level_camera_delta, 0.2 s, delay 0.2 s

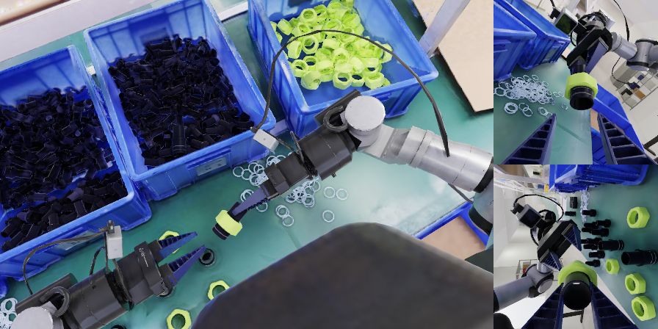R -16 652 174, -86 26 -44, 17 96 23, 29. L -96 664 115, 83 2 56, 44 -63 -64, 48. Camera 862, 0 92 38, 100 0 0

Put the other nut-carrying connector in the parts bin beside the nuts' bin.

R502500508490507502471 L501500500500500500499
